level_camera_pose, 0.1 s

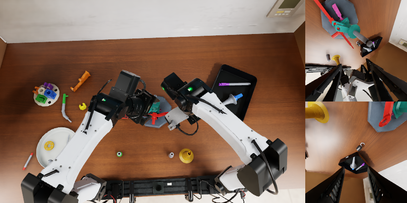R 156 724 247, 29 94 18, -51 -1 86, 52. L 2 686 245, 59 78 21, 43 -52 74, 64. Camera 903, 0 93 37, 100 0 0
R539681312529594518449499586052 L500672311559578521543448574064

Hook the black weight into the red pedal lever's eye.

R543686321523596513483491598052 L503679309558579521546448572064
